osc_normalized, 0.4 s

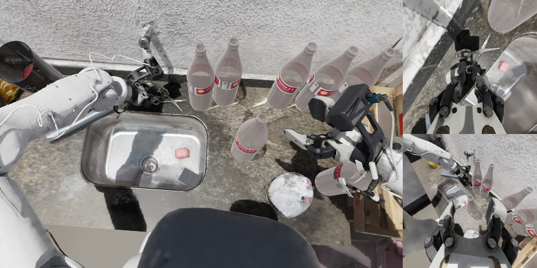R 390 -146 408, 49 77 -41, 82 -56 -7, 74. L 553 232 46, 38 -42 -83, -74 -67 0, 10. Camera 180 14 904, 29 4 -96, 15 -99 0

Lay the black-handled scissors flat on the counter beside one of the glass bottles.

[0.000, 0.000, 0.000, 0.000, 0.000, 0.000, -0.23, -0.004, -0.003, -0.054, 0.145, 0.134, 0.038, 0.45]
